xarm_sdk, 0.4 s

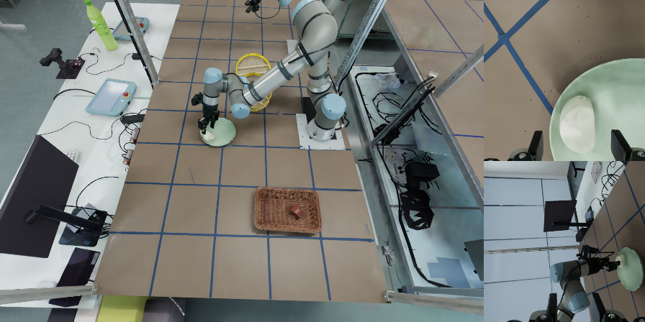R 436 -97 422, 53 82 -21, -11 -18 -98, 35. L 630 433 77, 17 24 -96, -54 -79 -30, 66. Camera 447 1126 1014, 0 -48 -88, -100 -3 2
right.set_servo_cartesian([436.3, -96.8, 421.9, -102.2, 0.0, -32.8])
right.set_gripper_position(336)
left.set_servo_cartesian([629.6, 433.2, 77.5, -162.8, 0.1, -34.7])
left.set_gripper_position(625)

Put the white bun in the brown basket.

right.set_servo_cartesian([436.3, -96.7, 421.7, -102.2, 0.0, -32.8])
right.set_gripper_position(340)
left.set_servo_cartesian([629.7, 435.2, 67.0, -162.8, 0.2, -32.8])
left.set_gripper_position(623)
